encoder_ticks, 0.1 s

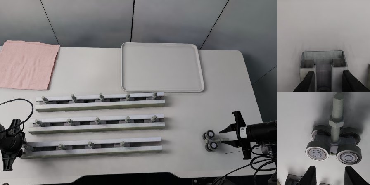R joints -43 89 -41 25 62 25, 191 -372 95, 10 43 -90, -98 -9 -16, 29. L joints 20 85 -27 -1 38 -71, 173 369 54, 0 0 -100, 100 2 0, 29. Camera 28 22 843, 42 -9 -90, -3 -100 9
1558,3062,1586,2330,2753,2332,29,2274,3012,1736,2039,2476,1238,29

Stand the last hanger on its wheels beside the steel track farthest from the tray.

1556,3066,1586,2329,2752,2329,30,2276,3032,1738,2033,2473,1243,30
